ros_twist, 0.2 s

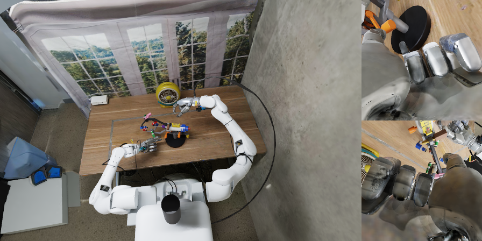R 559 -44 344, -32 45 -83, -90 -43 12, 19, tips -35 -151 236, -33 -178 236, -11 -149 138, 8 -150 135, 27 -154 126. L 507 89 110, 27 -96 0, 5 2 -100, 31, tips -54 147 233, -52 186 233, -27 152 133, -6 155 129, 17 164 122. Camera -182 -35 1406, 55 -3 -84, -7 -100 -1

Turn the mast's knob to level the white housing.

right_twist: {linear: {x: 0.000, y: 0.000, z: 0.000}, angular: {x: 0.00, y: 0.00, z: 0.00}}
right_gripper: {position: 0.021}
right_thumb: {thumb_x: 0.000, thumb_y: 0.000, thumb_z: 0.000}
right_index: {index_x: 0.000, index_y: 0.000, index_z: 0.000}
right_middle: {middle_x: 0.000, middle_y: 0.000, middle_z: 0.000}
right_ring: {ring_x: 0.000, ring_y: 0.000, ring_z: 0.000}
right_little: {little_x: 0.000, little_y: 0.000, little_z: 0.000}
left_twist: {linear: {x: 0.028, y: -0.107, z: 0.003}, angular: {x: -0.04, y: 0.04, z: 0.00}}
left_gripper: {position: 0.034}
left_thumb: {thumb_x: 0.000, thumb_y: 0.000, thumb_z: 0.000}
left_index: {index_x: 0.000, index_y: 0.000, index_z: 0.000}
left_middle: {middle_x: 0.000, middle_y: 0.000, middle_z: 0.000}
left_ring: {ring_x: 0.000, ring_y: 0.000, ring_z: 0.000}
left_little: {little_x: 0.000, little_y: 0.000, little_z: 0.000}
